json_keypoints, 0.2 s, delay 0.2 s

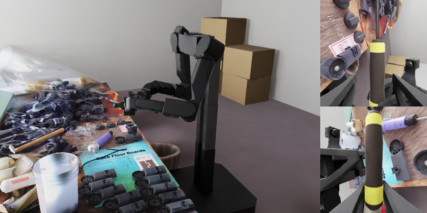R 486 -9 182, 67 60 -44, -20 -43 -88, 27. L 537 -10 185, -8 -89 -45, -18 -43 88, 58. Base. Camera 898 1608 796, -31 -89 -34, -94 33 0
{"right": {"points": [405.8, -80.2, 234.9, 490.8, 1.6, 202.8, 481.6, -18.7, 161.2]}, "left": {"points": [545.8, 96.1, 239.9, 529.4, -27.3, 219.6, 543.7, 6.4, 151.2]}, "base": [0.0, 0.0, 0.000]}

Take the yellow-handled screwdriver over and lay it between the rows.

{"right": {"points": [406.5, -81.1, 235.1, 489.2, -5.5, 191.0, 485.4, -14.2, 173.4]}, "left": {"points": [545.0, 86.2, 235.8, 528.6, -37.1, 215.4, 542.8, -3.5, 147.2]}}
